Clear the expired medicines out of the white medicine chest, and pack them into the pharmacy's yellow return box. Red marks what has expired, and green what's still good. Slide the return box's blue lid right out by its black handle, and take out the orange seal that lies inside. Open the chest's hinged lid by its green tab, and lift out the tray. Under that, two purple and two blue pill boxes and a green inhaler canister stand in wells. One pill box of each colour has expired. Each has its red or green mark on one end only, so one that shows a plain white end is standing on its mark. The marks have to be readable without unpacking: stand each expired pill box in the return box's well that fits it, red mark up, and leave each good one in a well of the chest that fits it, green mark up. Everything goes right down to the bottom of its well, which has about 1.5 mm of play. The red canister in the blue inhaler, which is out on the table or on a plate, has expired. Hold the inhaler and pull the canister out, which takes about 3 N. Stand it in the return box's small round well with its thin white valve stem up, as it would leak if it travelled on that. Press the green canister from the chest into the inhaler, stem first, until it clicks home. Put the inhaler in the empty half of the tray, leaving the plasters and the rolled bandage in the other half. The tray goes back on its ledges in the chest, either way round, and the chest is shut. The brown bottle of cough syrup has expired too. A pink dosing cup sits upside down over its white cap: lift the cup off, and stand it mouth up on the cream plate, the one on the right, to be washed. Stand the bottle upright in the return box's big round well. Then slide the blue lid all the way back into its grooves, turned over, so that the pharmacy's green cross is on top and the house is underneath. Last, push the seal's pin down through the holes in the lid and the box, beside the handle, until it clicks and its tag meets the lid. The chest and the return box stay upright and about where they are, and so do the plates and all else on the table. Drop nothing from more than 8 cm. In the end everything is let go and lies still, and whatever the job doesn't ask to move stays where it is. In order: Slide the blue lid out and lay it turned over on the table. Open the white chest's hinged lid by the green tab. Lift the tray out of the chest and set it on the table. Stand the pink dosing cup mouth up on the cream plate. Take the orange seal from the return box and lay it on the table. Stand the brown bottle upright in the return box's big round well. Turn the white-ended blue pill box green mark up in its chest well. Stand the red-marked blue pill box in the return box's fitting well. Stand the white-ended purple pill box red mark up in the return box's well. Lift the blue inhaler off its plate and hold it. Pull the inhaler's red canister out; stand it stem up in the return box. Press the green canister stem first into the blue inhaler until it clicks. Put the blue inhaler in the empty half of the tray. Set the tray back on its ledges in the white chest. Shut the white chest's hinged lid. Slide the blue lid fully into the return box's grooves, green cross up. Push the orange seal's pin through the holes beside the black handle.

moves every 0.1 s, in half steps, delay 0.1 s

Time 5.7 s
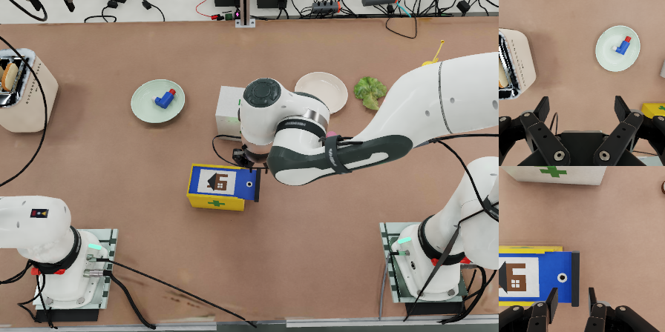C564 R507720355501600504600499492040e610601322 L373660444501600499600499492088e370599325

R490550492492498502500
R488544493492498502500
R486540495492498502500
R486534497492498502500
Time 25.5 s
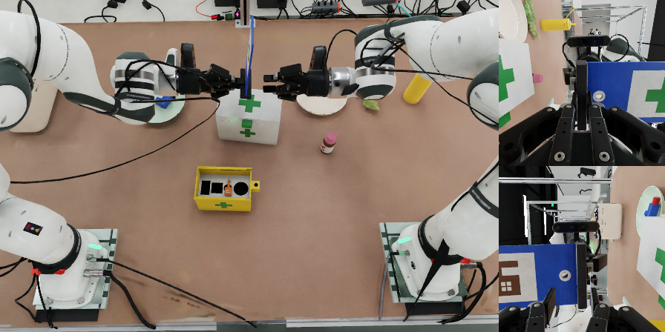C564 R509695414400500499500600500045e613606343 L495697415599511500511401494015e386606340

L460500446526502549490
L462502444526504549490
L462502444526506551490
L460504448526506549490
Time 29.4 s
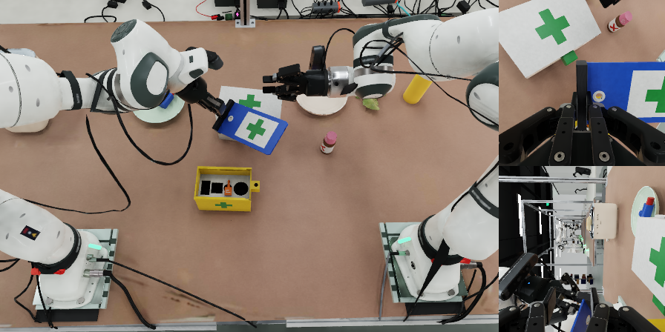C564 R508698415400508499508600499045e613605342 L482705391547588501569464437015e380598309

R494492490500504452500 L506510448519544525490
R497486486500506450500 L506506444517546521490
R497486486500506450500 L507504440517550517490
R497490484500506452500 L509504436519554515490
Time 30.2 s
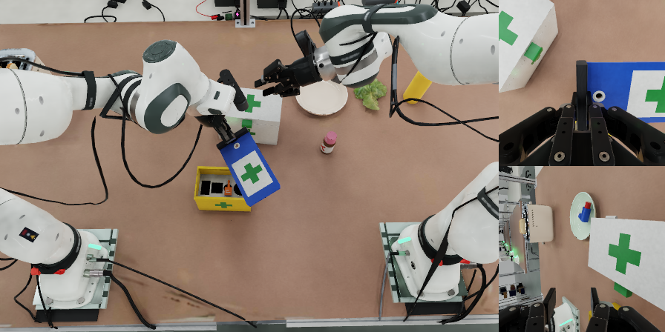C564 R506701413422562501562578497045e616601331 L490709372533594500531489406015e382598306

R493508486502508452500 L497510432519558513490
R493510484502508454500 L495510432519558513490
R491516482502508454500 L495508434519558513490
R489522479502508454500 L497508436519560513490
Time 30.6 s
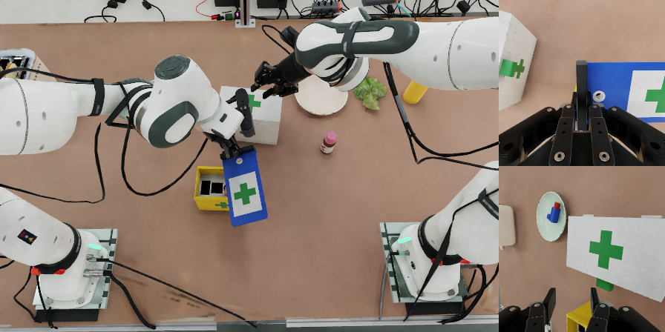C564 R505703411439579503579561496045e615601330 L493711363530595499508497400015e382598305

R485532477502508454515 L497508436517560513490
R481538475500508452515 L497508436517560513490
R477546471498506452515 L499510438517560513490
R475548469496506452500 L499510438515560513490
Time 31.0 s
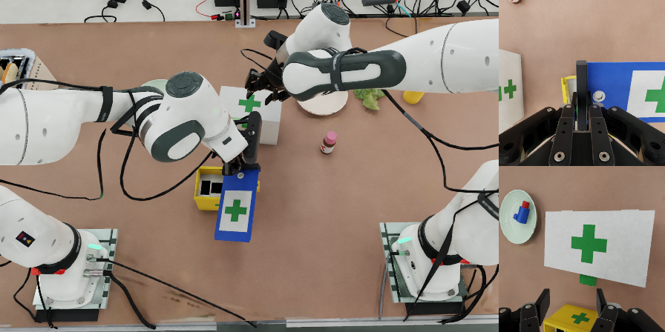C564 R503709406466594507593535493060e610603331 L495712352525597500476506403015e382598304

R475550471498506452500 L501512438515560513490
R475550471498506450500 L503514440513560513490
R475550477498506454500 L507514440513560513490
R475552483498506460500 L509516440511560513490
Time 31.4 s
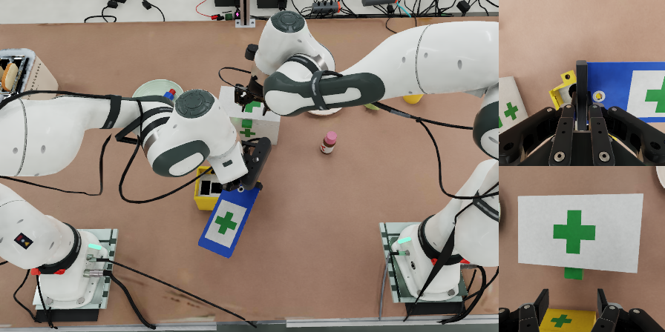C564 R501715401488599507599513490060e602606333 L497714343522598501453511412015e383599303

R476556499499504472500 L513516438509560512490
R480562509499502480500 L517516439509560512490
R485566517499500488500 L521516441507562512490
R489564520498500494500 L523516441507562514490
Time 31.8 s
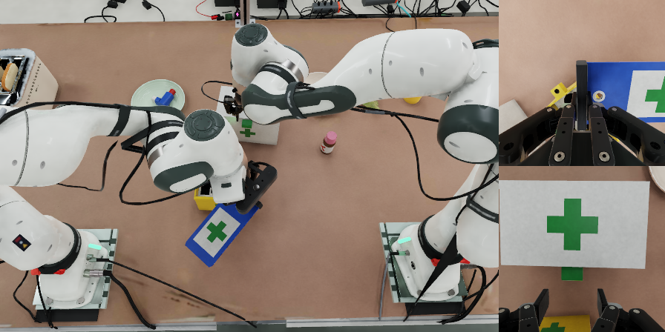C564 R498726401500600507599501489060e592612337 L499716332517598502428514432015e384599303

R491542514 L525516441505562514490
R492520508 L525516439505562514490
R492504504 L527516439503562512490
R494496500 L525516439503562512490
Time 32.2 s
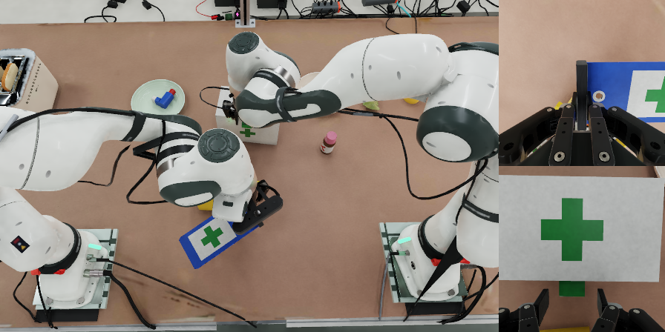C564 R497730403502600507599499488060e589615339 L502718323514599501411513456015e387599306

R496496498 L525516441503562514490
R498498498 L523516441503560514490
L522526445503558514490
L522536449503556512490
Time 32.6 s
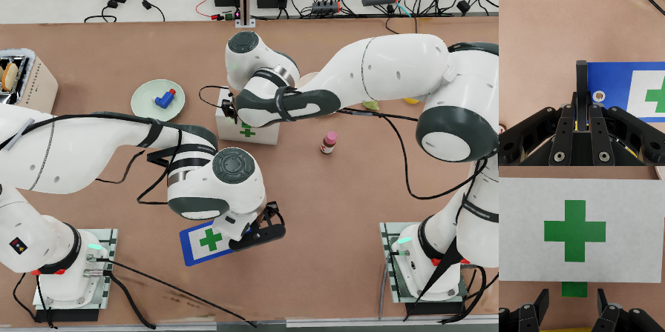C564 R497730403501600507599500488060e589615339 L505720314510599501403510479015e391600309

R500500496 L518560461501546512490
R500500496 L515580471500536510490
R500500496 L513596483498526508490
L514604491498518506490
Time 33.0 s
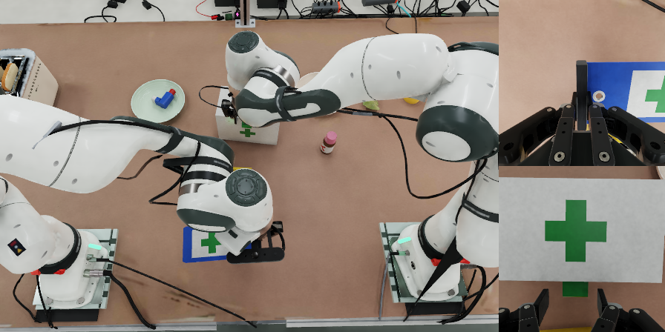C564 R497730403501600507599500488060e589615339 L506730309506600501400506499015e399604315

L512584497498510504490
L510586498498506504490
L510586500
L510568502
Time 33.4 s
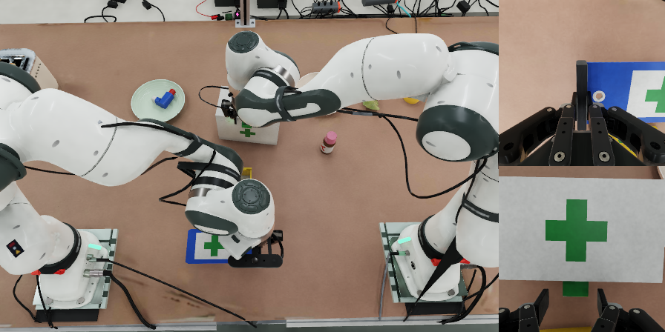C564 R497730403501600507599500489060e589615339 L506741308505600499400505501015e405607321

L508570500
L508566500
L508564502
L508556502
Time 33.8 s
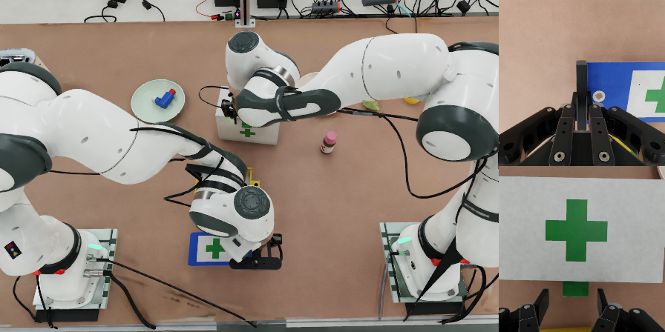C564 R497730403501600507599500489060e589615339 L506750308505600498400505501015e411611325

L508550502
L508542502
L508538502
L506534504
